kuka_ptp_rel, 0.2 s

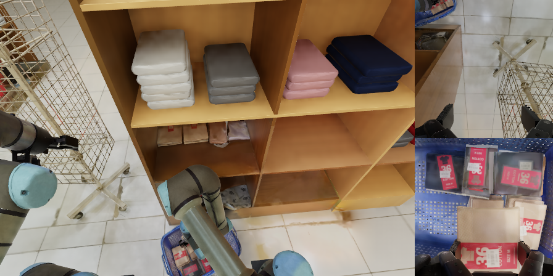R joints 121 -7 112 -198 -91 6, 302 28 -426, 4 2 -100, -43 90 0, 73. L joints 73 -126 111 -103 -81 -16, 374 375 414, 47 3 -88, -3 100 1, 88. Camera -110 -64 951, 66 -4 -75, -9 -100 -3

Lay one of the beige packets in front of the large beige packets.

R: PTP_REL {A1 0.08, A2 -6.83, A3 5.10, A4 1.73, A5 -0.07, A6 -1.51}
R: GRIP(32.2)
